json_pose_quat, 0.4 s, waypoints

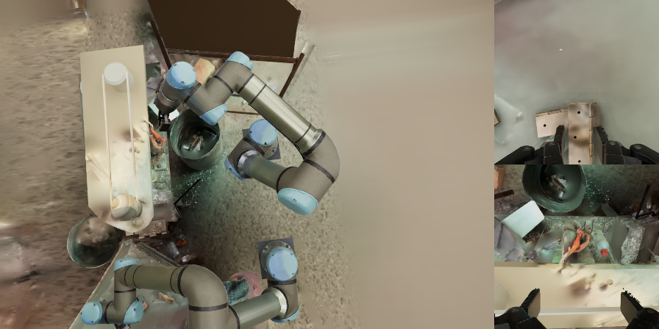R 375 -321 891, 45 4 -89, -1 100 4, 88. L 641 389 499, -13 22 -97, 88 48 -1, 37. Camera 112 84 2060, -2 -16 -99, -99 13 0
{"right": {"position": [0.375, -0.321, 0.891], "rotation": [0.234, 0.000, 0.972, 0.022], "gripper": 0.088}, "left": {"position": [0.641, 0.389, 0.499], "rotation": [0.113, -0.508, -0.852, -0.059], "gripper": 0.037}}

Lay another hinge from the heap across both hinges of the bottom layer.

{"left": {"position": [0.641, 0.390, 0.498], "rotation": [0.114, -0.508, -0.852, -0.060], "gripper": 0.000}}
